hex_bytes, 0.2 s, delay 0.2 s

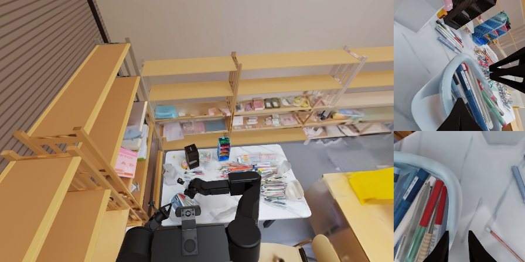R -91 1112 474, -35 93 14, 43 2 90, 20. L -202 1125 401, 52 32 79, 59 -80 -7, 0. Camera 1252, -2 74 67, 100 3 0

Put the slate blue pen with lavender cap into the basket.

81695E885865806721C93800800800800800800FFF
